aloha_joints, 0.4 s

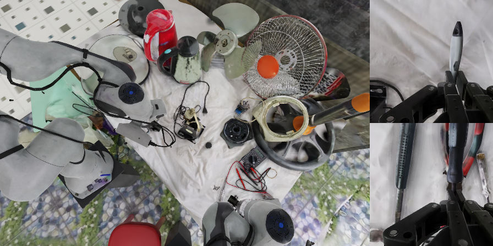R joints 3 -11 -2 -170 -2 158 -8, 324 -276 70, -1 -1 -100, -16 99 -1, 6. L joints 105 56 -95 -167 75 121 -79, 290 226 68, -3 -1 -100, -32 95 0, 10. Camera 241 -52 875, 21 22 -95, 71 -70 0
[1.833, 0.978, -1.666, -2.913, 1.306, 2.116, -1.373, 0.12, 0.050, -0.194, -0.043, -2.959, -0.036, 2.762, -0.141, 0.06]

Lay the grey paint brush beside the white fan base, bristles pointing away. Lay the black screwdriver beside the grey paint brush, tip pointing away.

[1.938, 0.979, -1.591, -2.841, 1.361, 2.122, -1.194, 0.00, 0.196, -0.214, 0.082, -2.970, 0.066, 2.760, 0.017, 0.00]
